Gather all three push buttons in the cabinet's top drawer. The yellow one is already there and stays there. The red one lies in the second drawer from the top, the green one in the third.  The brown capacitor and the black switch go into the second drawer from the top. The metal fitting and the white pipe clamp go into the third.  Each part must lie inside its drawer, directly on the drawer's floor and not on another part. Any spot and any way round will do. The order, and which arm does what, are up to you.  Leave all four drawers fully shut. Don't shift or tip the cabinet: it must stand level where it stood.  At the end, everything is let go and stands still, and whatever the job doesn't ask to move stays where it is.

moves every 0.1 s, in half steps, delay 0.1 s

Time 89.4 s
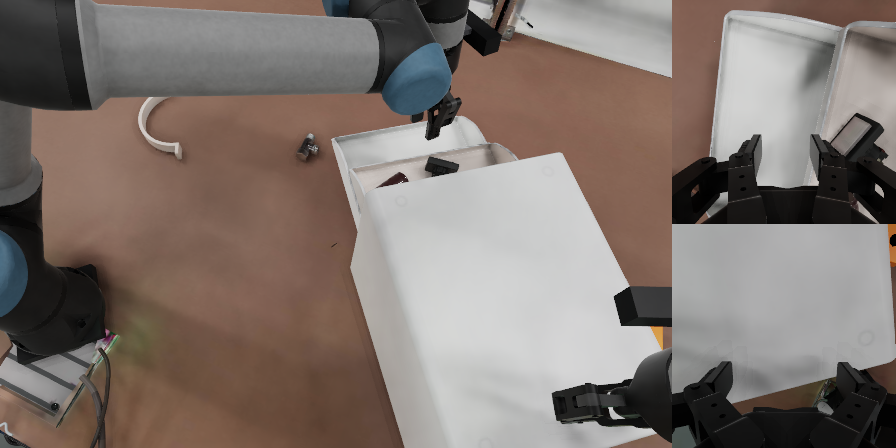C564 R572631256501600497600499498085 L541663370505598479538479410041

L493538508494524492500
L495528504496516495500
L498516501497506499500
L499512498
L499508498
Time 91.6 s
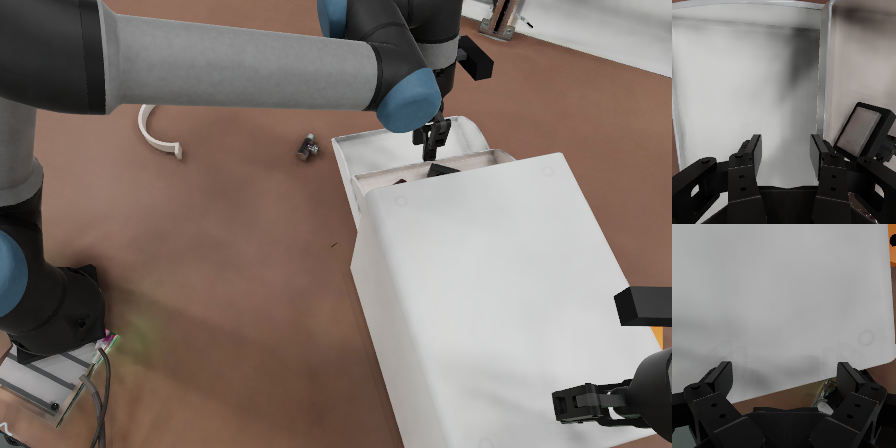C564 R572631256501600497600499498085 L542670362508594468523467408041

L509500463492500497500
L509500463493500499500
L509500463493502499500
L505500473
L507500472492500497500
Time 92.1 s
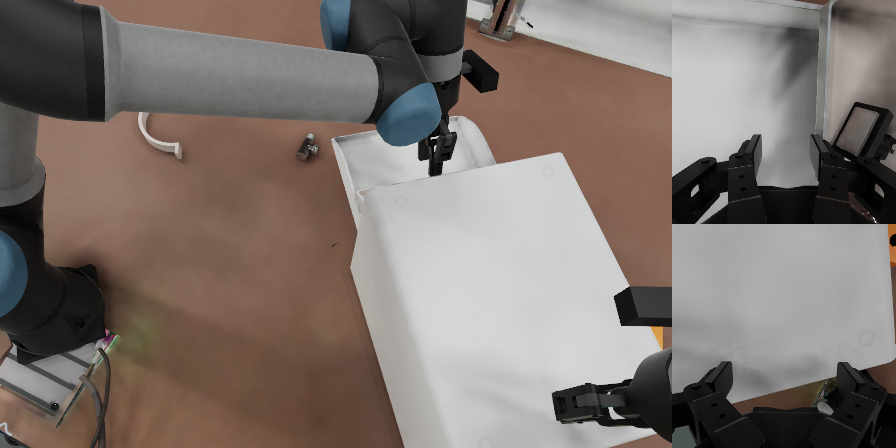C564 R572631256501600497600499498085 L544671355509592462522461411041

L508500470492500497500
L509500463489500496500
L509502463490502498500
L509504463488500499500
L509504463490500498500
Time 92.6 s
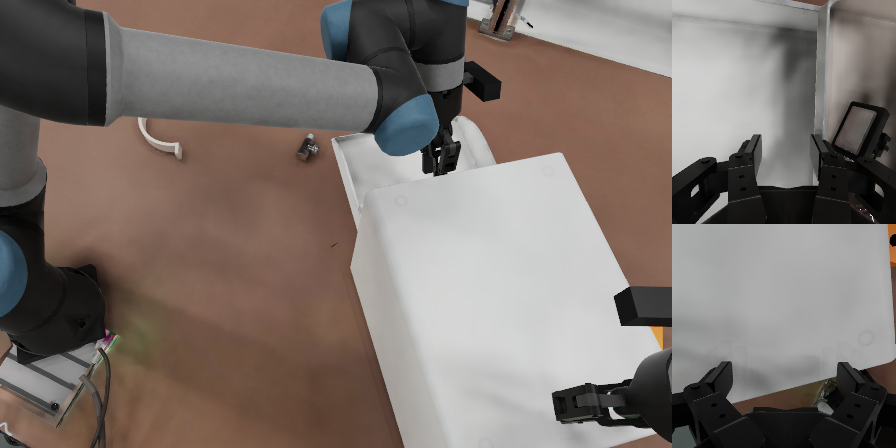C564 R572631256501600497600499498085 L546671349511589455522454414041

L508502465490500498500
L507502464489502496500
L507502464488502497500
L509502463489500496500
L507502472493500499500
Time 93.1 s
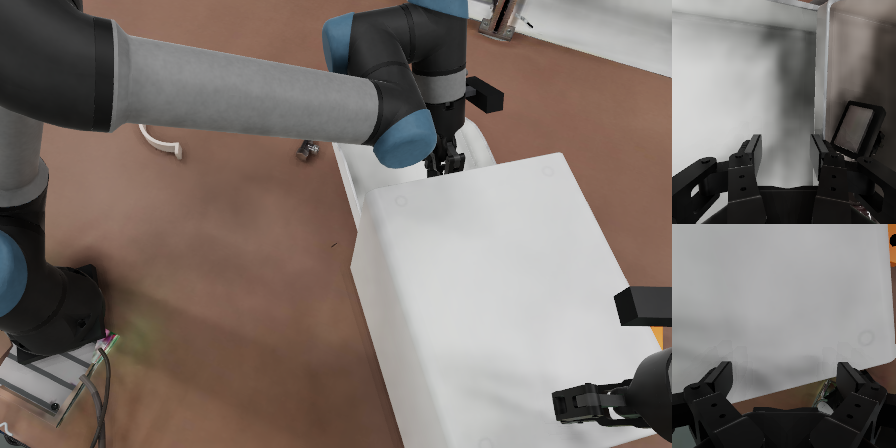C564 R572631256501600497600499498085 L547671342513585449521447418041

L504500480
L503500488
L503500488
L503498488
L502498486
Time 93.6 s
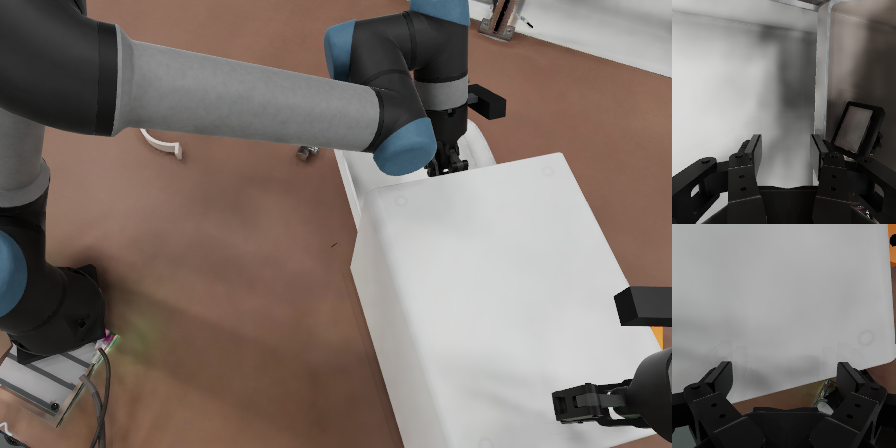C564 R572631256501600497600499498085 L548672339513584447521445419041

L498486505
L494474525
L484462538503496501489
L477456537503490503489
L463454530504486505490
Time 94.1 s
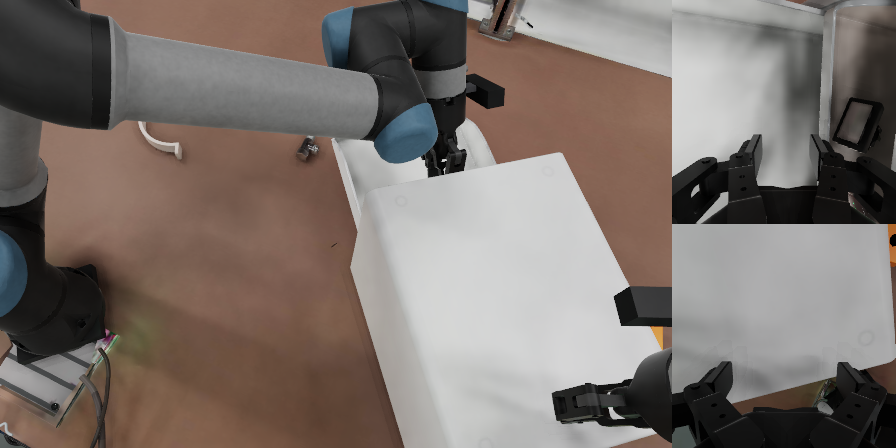C564 R572631256501600497600499498085 L546668343513584447522446419035

L456456525504484505500
L468472512503490503500
L487484506
L499494503
L498494501
